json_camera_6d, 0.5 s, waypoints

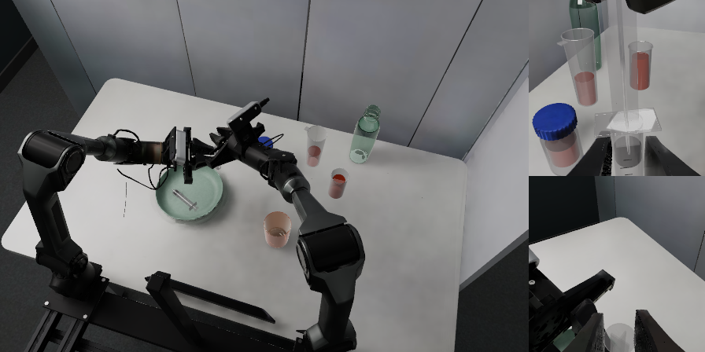R -112 -99 1054, -66 -38 64, 72 -56 41, 17. L -126 -52 1129, 96 4 28, 13 83 -54, 16. Camera 1119, 0 -52 -85
{"right": {"position": [-0.112, -0.099, 1.054], "rotation": [-0.203, -0.733, -0.649, 0.719, -0.561, 0.409], "gripper": 0.017}, "left": {"position": [-0.126, -0.052, 1.129], "rotation": [0.255, -0.550, -0.795, 0.128, 0.834, -0.537], "gripper": 0.016}}

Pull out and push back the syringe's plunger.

{"right": {"position": [-0.113, -0.100, 1.050], "rotation": [-0.180, -0.729, -0.660, 0.722, -0.554, 0.415], "gripper": 0.000}, "left": {"position": [-0.128, -0.054, 1.127], "rotation": [0.280, -0.536, -0.796, 0.129, 0.843, -0.523], "gripper": 0.000}}
